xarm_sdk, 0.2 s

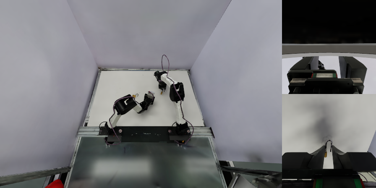R 442 -213 42, 20 -43 -88, -31 -88 36, 24. L 342 -62 21, 88 -36 -32, 38 92 0, 49. Camera -198 40 992, 52 0 -86, 0 -100 1
right.set_servo_cartesian([442.4, -213.1, 41.6, 157.9, -17.9, -12.3])
right.set_gripper_position(244)
left.set_servo_cartesian([342.1, -62.3, 20.8, 179.9, 71.5, 157.3])
left.set_gripper_position(491)

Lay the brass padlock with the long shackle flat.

right.set_servo_cartesian([456.6, -182.5, 35.1, 167.7, -19.4, -16.0])
right.set_gripper_position(0)
left.set_servo_cartesian([348.4, -66.6, 24.6, 177.6, 71.6, 155.1])
left.set_gripper_position(503)
